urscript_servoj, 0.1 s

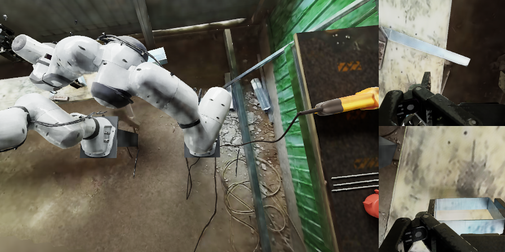R joints 64 52 5 -75 -4 126 131, 281 400 36, 0 0 -100, 89 45 0, 76. L joints -38 -26 76 -139 33 127 87, 362 584 183, 0 1 -100, 96 27 0, 88. Camera -96 -218 946, 12 0 -99, 0 -100 0
servoj([1.1213, 0.9050, 0.0838, -1.3069, -0.0701, 2.2004, 2.2881]) # right
rq_move(34) # right
servoj([-0.6651, -0.4519, 1.3279, -2.4322, 0.5750, 2.2218, 1.5180]) # left
rq_move(0) # left

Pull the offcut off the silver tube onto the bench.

servoj([1.1291, 0.9201, 0.0755, -1.2958, -0.0754, 2.2007, 2.3013]) # right
rq_move(150) # right
servoj([-0.6714, -0.4504, 1.3345, -2.4276, 0.5719, 2.2189, 1.5253]) # left
